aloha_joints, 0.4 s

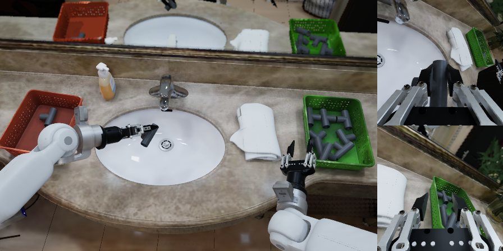R joints -8 35 -69 101 53 -2 73, 593 -315 153, 96 -25 -13, -15 -84 52, 46. L joints 20 -36 23 -81 -98 34 12, 616 145 144, 53 -72 -44, -28 -64 72, 23. Camera 63 -14 1001, 55 5 -83, 8 -100 0
[0.348, -0.634, 0.393, -1.419, -1.708, 0.594, 0.208, 0.23, -0.136, 0.617, -1.204, 1.770, 0.917, -0.028, 1.271, 0.45]

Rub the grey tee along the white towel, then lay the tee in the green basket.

[0.285, -0.827, 0.474, -1.398, -1.727, 0.584, 0.167, 0.00, -0.185, 0.583, -1.351, 1.659, 0.427, -0.003, 1.220, 0.45]
